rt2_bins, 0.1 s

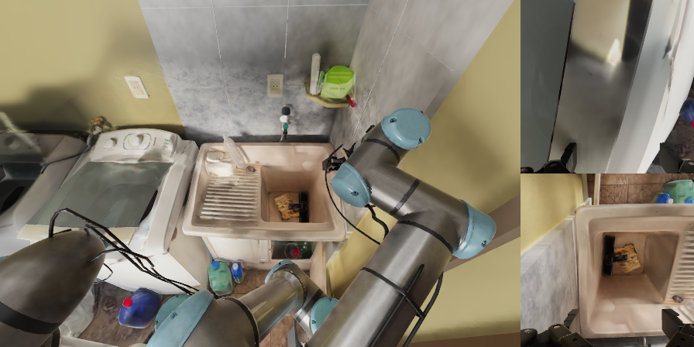R 379 -265 854, 46 3 -89, 0 100 4, 88. L 218 692 575, 55 18 -82, -78 -25 -58, 87. Camera -75 -32 1354, 66 4 -75, 4 -100 -2

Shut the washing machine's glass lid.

0 128 128 128 128 128 128 0 128 128 120 128 129 128 0
